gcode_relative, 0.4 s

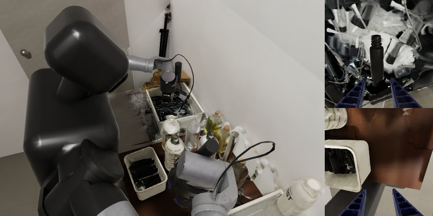R 216 -191 198, -6 30 -95, 0 -95 -30, 39. L 432 333 57, 5 -3 -100, -58 -82 0, 39. Camera 65 -454 906, 28 66 -70, 92 -39 0

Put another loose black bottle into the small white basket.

T1 G91 G1 X0.0 Y0.0 Z0.0 A0.0 B0.0 C0.0 S39.9
T2 G91 G1 X1.9 Y-0.9 Z-31.3 A0.0 B0.0 C0.0 S36.4
